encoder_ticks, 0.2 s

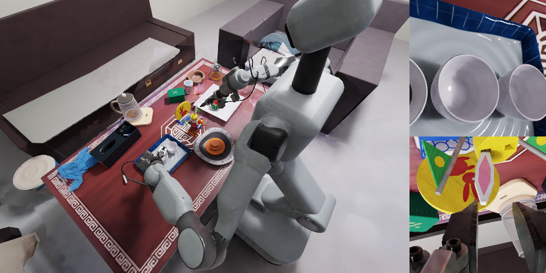R joints -18 45 -34 127 -67 18 -71, 455 -39 248, 60 29 -74, -14 95 26, 27. L joints 75 -27 -20 -97 -94 28 1, 475 332 126, 61 -41 -68, 2 -84 54, 99. Camera -49 535 1035, 36 -43 -83, -76 -65 0
1846,2555,1657,3488,1289,2252,1243,27,2902,1743,1826,939,981,2367,2056,99

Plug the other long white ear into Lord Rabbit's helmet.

1848,2554,1655,3488,1290,2250,1243,27,2841,1786,1889,997,1019,2368,2106,100
